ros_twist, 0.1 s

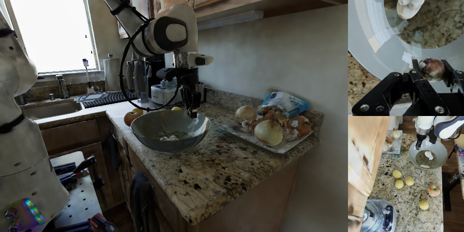R 499 -20 126, 5 -8 -100, 30 95 -6, 36. Camera 112 -474 348, 52 77 -36, 82 -57 -3

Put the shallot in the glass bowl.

twist: {linear: {x: -0.041, y: 0.005, z: -0.163}, angular: {x: -0.07, y: 0.11, z: 0.08}}
gripper: {position: 0.000}
